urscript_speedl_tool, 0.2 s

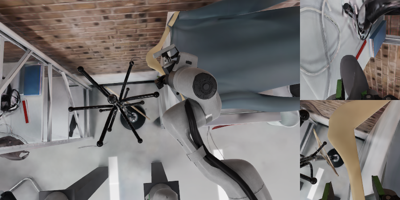R 63 835 234, -23 91 35, 83 0 56, 57. L -963 1266 -89, 23 54 81, 4 -83 55, 23. Camera 2419, 0 99 15, 100 0 0

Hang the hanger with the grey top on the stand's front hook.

speedl(in_tool([0.000, 0.000, 0.000, 0.00, 0.00, 0.00]), a=5) # right
rq_move(91) # right
speedl(in_tool([0.055, 0.027, 0.053, -0.08, 0.21, 0.05]), a=5) # left
rq_move(255) # left
